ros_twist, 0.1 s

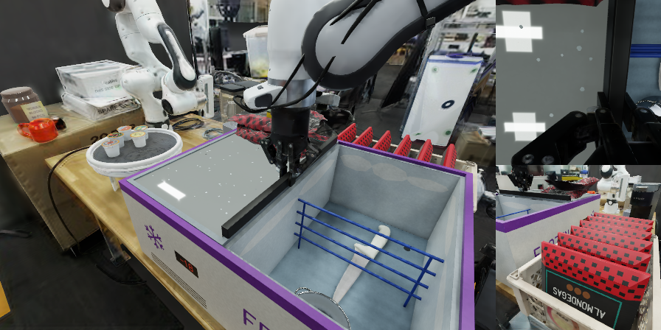R 553 285 259, -3 -2 -100, -97 -23 3, 18. Camera 258 629 553, 68 -53 -50, -62 -78 -1

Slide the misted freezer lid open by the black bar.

twist: {linear: {x: -0.078, y: -0.018, z: 0.008}, angular: {x: -0.02, y: 0.01, z: 0.00}}
gripper: {position: 0.031}
